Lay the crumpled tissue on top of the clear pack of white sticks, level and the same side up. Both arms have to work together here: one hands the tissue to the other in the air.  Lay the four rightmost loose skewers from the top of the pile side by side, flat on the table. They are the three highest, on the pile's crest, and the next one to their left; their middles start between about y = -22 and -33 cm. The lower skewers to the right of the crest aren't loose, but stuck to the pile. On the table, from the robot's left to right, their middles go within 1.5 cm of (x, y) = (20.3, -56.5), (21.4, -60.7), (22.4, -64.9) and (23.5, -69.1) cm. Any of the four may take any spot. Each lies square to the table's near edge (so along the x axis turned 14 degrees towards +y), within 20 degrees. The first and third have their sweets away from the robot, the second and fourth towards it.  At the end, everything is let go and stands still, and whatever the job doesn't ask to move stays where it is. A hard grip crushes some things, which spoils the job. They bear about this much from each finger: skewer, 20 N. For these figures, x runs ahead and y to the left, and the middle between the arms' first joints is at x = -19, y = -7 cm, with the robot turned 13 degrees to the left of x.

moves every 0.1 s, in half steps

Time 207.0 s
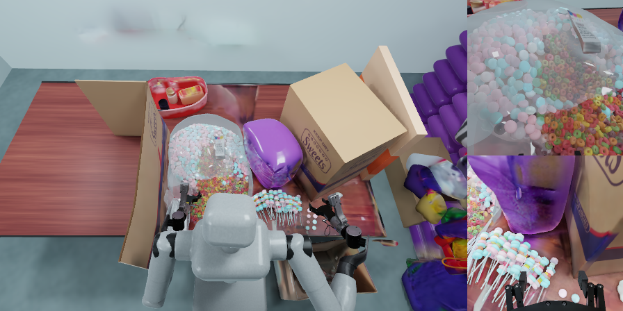C562 R611804350470557576593498538071e595758228 L446839374513558580599496486071e426787243

R524522497498514500500
R550544493498530500500
R570568492496542500500
R580580498494548502500
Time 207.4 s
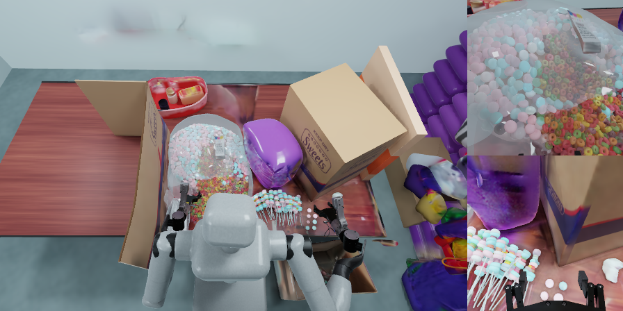C562 R622814349489559580599498516071e591762228 L446839374513558580599496486071e426787243

R583584508494548502500
R581582516496546502500
R578580528498544502500
R576580536498542504500
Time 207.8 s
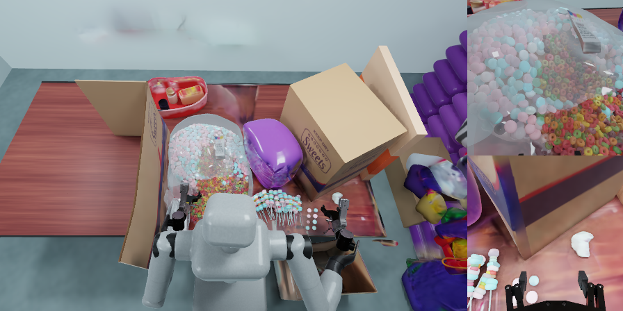C562 R640830352515562577598498482071e588774236 L446839374513558580599496486071e426787243

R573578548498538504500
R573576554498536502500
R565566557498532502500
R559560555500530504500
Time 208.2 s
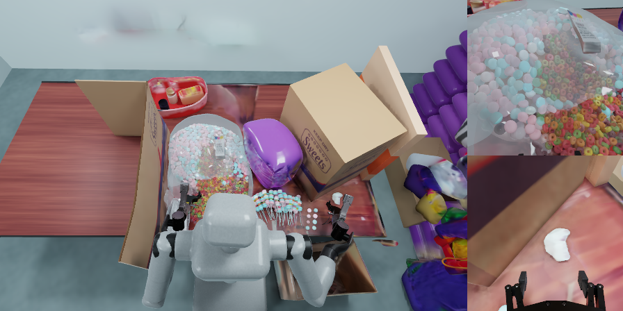C562 R655846361533564570591499458071e588786251 L446839374513558580599496486071e426787243

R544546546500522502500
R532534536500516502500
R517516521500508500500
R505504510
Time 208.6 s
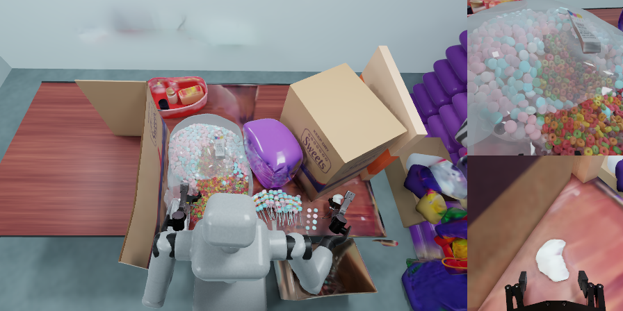C562 R661851367539564566586500449071e588790261 L446839374513558580599496486071e426787243

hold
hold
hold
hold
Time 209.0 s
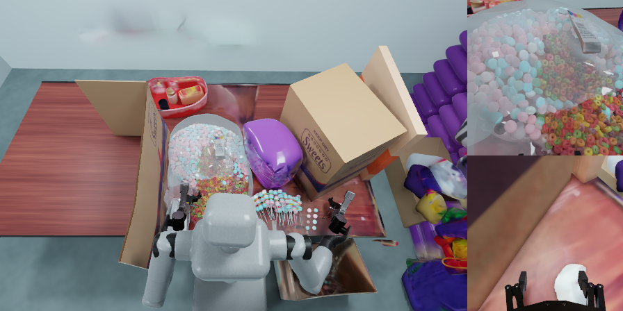C562 R661851367539564566586500449071e588790261 L446839374513558580599496486071e426787243

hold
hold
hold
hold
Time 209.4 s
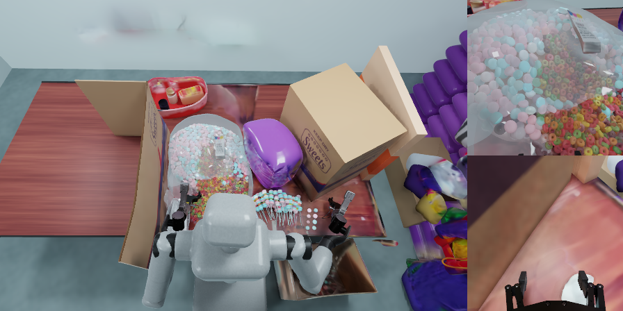C562 R661851367539564566586500449071e588790260 L446839374513558580599496486071e426787243

R502502468
R507504438
R509508411
R509508403
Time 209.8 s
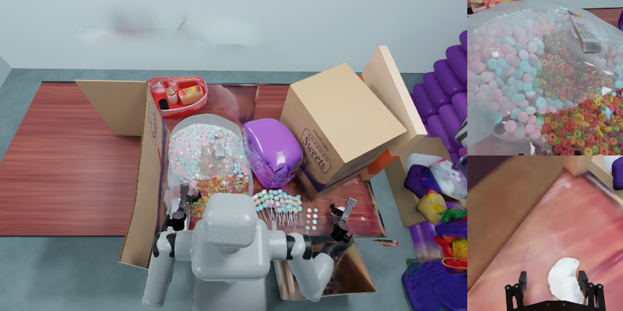C562 R662852355539564566586500450071e587788253 L446839374513558580599496486071e426787243

R506508418
R505506436
R502502468
R501500486
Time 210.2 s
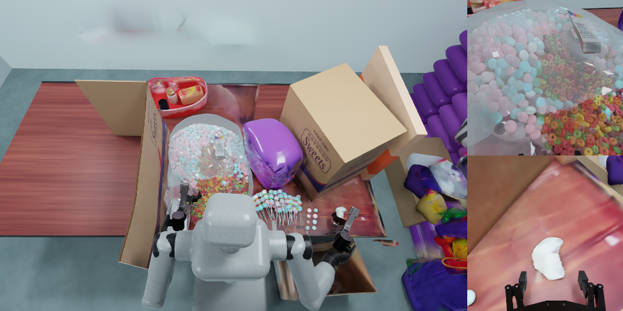C562 R663853345539564566586499449071e585785247 L446839374513558580599496486071e426787243

hold
hold
R507516512502504502500
R513532525502508502500
R512540531500508500500
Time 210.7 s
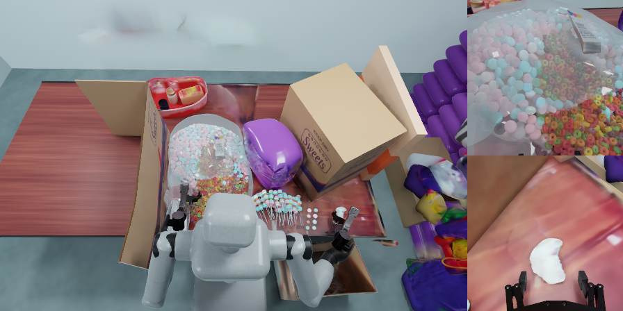C562 R664857348541564565584500446071e585787250 L446839374513558580599496486071e426787243

R510536530500506500500
R507532522
R507528516
R505522512
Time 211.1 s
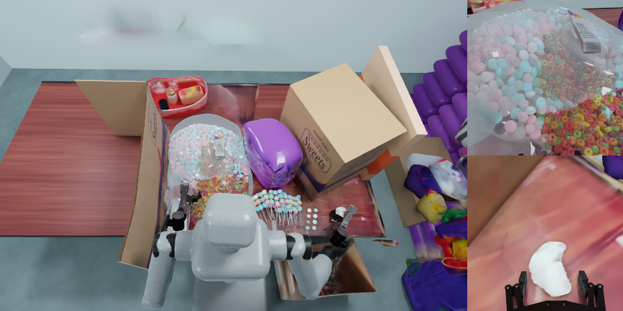C562 R666863351543564564583500444071e586789256 L446839374513558580599496486071e426787243

R502518508
R502508506
R500504502
hold
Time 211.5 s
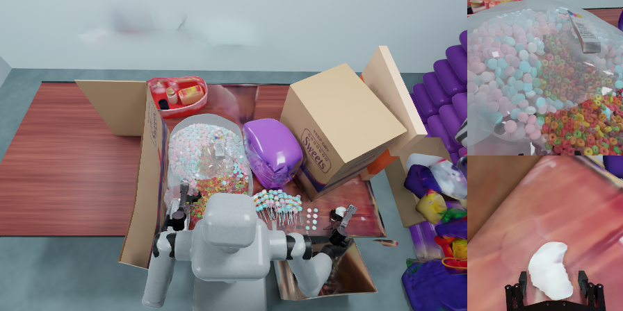C562 R666864352543564564583500444071e587790258 L446839374513558580599496486071e426787243

hold
hold
R498500500500500500467
R500500500500502500467
R500500500500502500477
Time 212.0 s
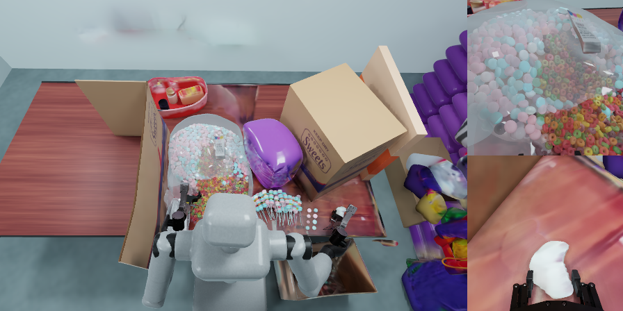C562 R666864352543564564583500444053e587790258 L446839374513558580599496486071e426787243

R500500500500500500486
R500500500500500500486
R500500500500500500486
R493466490
R487432481
R467406472500488498490 L538494500498508500500
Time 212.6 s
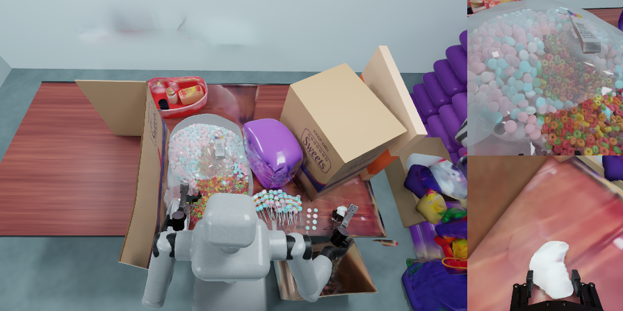C562 R664856350541564564584500446053e585787252 L447840373514559580599496486071e426787243

R446398467500476500490 L574488498498516502500
R420410468500456500490 L610476500498524502500
R404426473500442498490 L626474500498526502500
R396438473498434496490 L634470503500528502500
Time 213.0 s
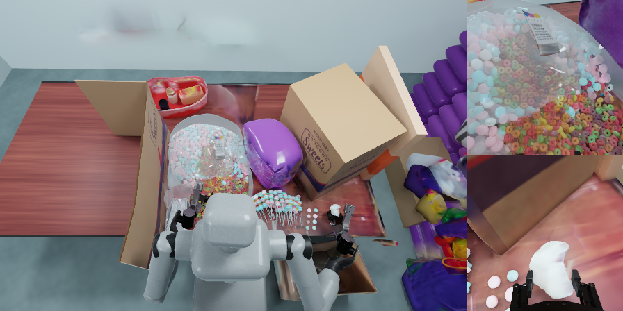C562 R645838346517563575597501477053e587775236 L469837373525561575595498470071e427790248

R393440477498432498490 L636472503498528500500
R389450482496432498490 L634470503498528500500
R387456486498434496490 L634468503498528502500
R382464494500436498490 L634472499498532502500
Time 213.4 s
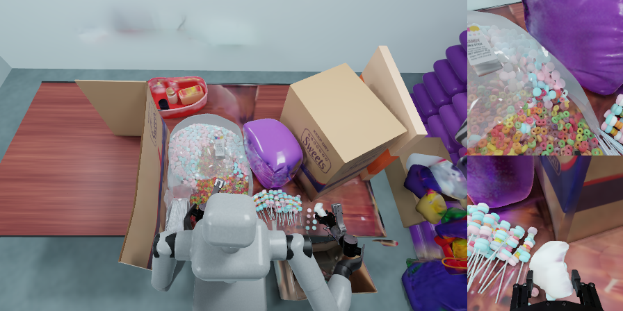C562 R625829344485564575598500520053e593763230 L492833372536564568589499454071e430795258

R378470498498436500490 L636470497500536502500
R374478504498438500490 L632470489500550502500
R374484510500440498490 L631470481500562502500
R371492515500442500490 L601474479504570504500
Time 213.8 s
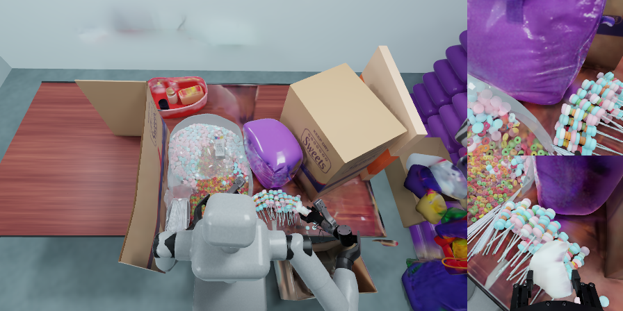C562 R596824345452565559577500563053e604757234 L522826368561565547563498422071e429799281

R371496519500442500490 L583478472504574504500
R371498521500444500490 L551484471504576504500
R371498521502444500490 L537486470504576502500
R377498520502446500490 L521492477504570504500
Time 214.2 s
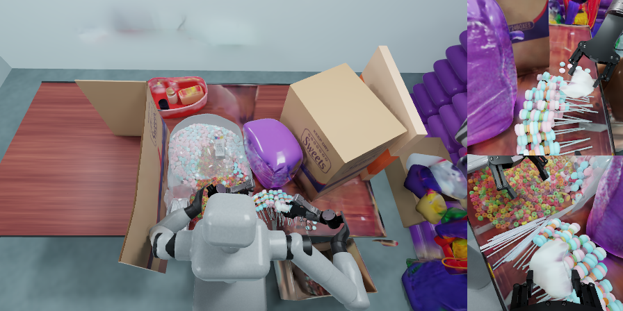C562 R570824348433565536547500588052e615757248 L535822359577564508512499401071e421792307

R387498520500450500490 L519492475504566502500
R413498517500462500490 L513494483504552502500
R437498513502472500490 L509496489502538502500
R468498508500486500490 L508496494500520500500
